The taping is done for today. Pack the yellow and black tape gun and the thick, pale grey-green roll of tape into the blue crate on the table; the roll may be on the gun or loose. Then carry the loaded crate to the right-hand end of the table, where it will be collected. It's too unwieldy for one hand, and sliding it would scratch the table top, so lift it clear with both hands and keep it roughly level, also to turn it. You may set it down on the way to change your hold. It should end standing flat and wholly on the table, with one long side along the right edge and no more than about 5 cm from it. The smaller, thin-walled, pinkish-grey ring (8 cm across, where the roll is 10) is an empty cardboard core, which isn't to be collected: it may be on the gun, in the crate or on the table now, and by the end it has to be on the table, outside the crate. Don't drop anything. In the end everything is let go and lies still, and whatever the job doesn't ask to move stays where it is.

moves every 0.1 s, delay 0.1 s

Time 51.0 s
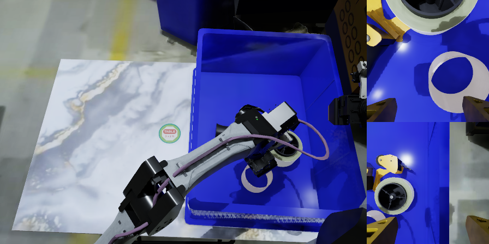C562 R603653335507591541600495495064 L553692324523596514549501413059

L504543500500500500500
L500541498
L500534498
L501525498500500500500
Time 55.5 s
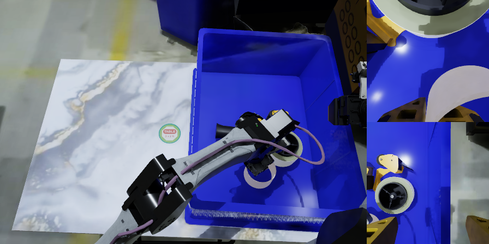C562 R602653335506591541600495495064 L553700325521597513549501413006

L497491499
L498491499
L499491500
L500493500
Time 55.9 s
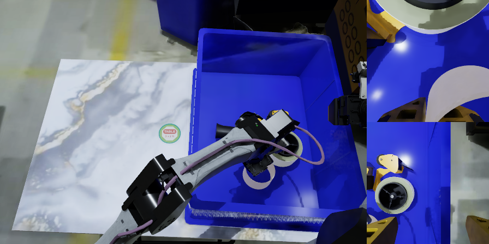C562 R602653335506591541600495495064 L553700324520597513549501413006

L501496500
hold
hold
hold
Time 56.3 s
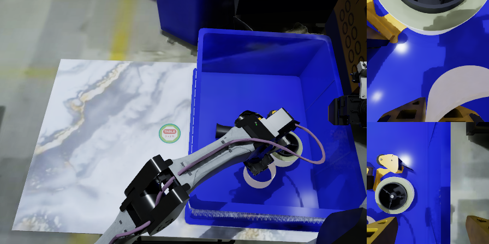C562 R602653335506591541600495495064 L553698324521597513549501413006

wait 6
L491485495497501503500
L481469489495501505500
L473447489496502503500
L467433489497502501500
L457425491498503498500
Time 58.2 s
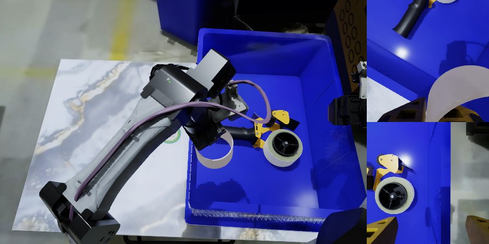C562 R602653335506591541600495495064 L513649322529594515547499412006

L434509505500507498500
L443527509501505499500
L453536516503502498500
L467552517505500498500
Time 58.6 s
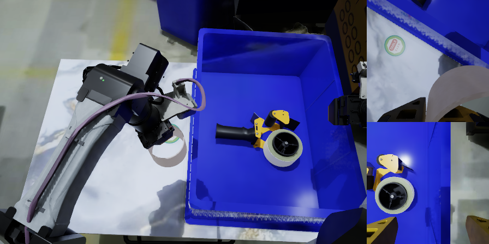C562 R602653335506591541600495495064 L489652323528595514549498413006

L477561518506498498500
L490569517507497498500
L497572519509495498500
L502574515508495499500
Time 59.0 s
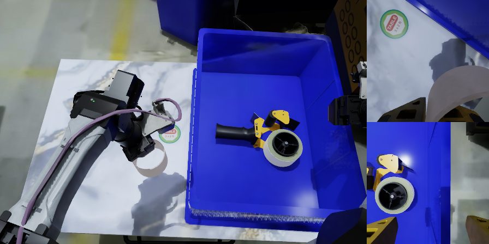C562 R602653335506591541600495495064 L479674324526596513552498415006

L503575511507495500500
L503566507505496501500
L503560504503497501500
L503548504502498500500
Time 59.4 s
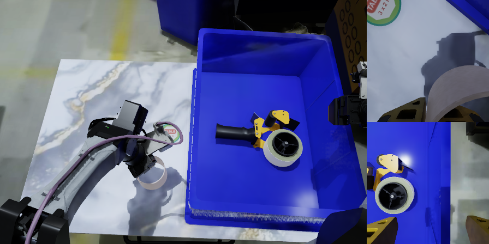C562 R602653335506591541600495495064 L477697322522596515556500417006

L502538504
L501529502501499500500
L501525498499500501500
L500520496
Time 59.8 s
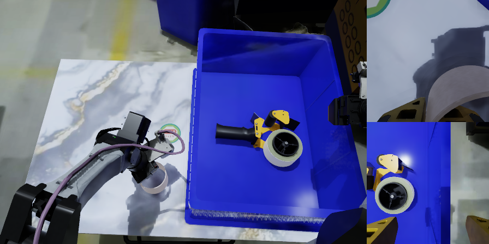C562 R602653335506591541600495495064 L477707323522596517557502418006

L500516495
L500512495
L500511495
L499511494
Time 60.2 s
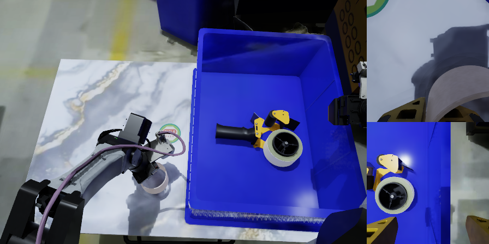C562 R602653335506591541600495495064 L478709323521596517557502418006

L499511494497500500500
L499510494
L500506496
L501502499
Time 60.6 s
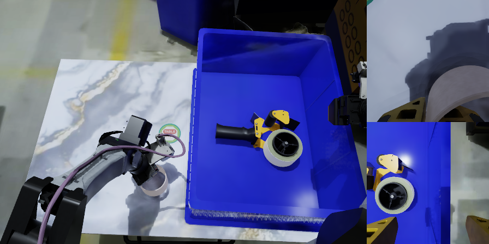C562 R602653335506591541600495495064 L477711322520597515557501418006

hold
hold
hold
hold
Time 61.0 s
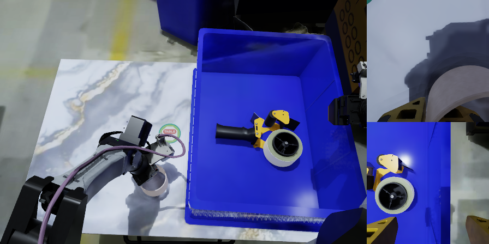C562 R602653335506591541600495495064 L477712322521597516557501418006

L501500498499500500540
L500500499499500500540
L500500499499500500535
L500500499500500500511
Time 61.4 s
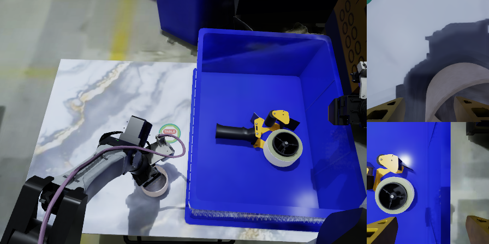C562 R602653335506591541600495495064 L477712322521597515557501418047

L500500499500500500506
hold
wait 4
L497484493497500501500
L495468487494500503500
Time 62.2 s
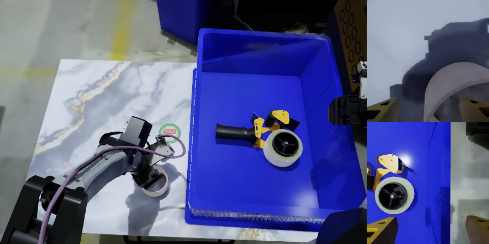C562 R602653335506591541600495495064 L477712321521597514557500418055

L494455485495500502500
L494448487
L492449487502500500500
L491452486504500499500
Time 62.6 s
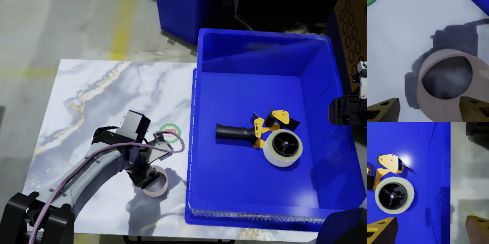C562 R602653335506591541600495495064 L476701318520597512557498418055

L493466491503500499500
L496478496
L498490500
L498493502
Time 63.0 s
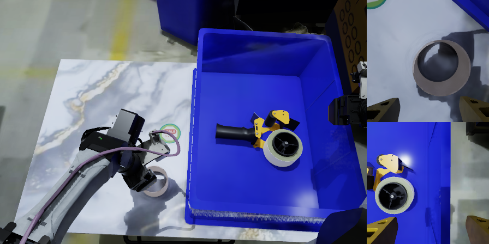C562 R602653335506591541600495495064 L475692314521597514557499418055

L499493504
L500493505
L500493505
L500495504
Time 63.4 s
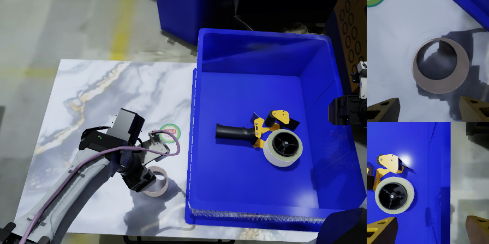C562 R602653335506591541600495495064 L475691314521597514557499418055

L499498502
hold
hold
hold
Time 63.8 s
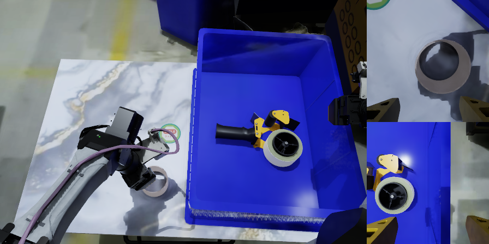C562 R602653335506591541600495495064 L475690315521597514557500418055

hold
hold
hold
hold
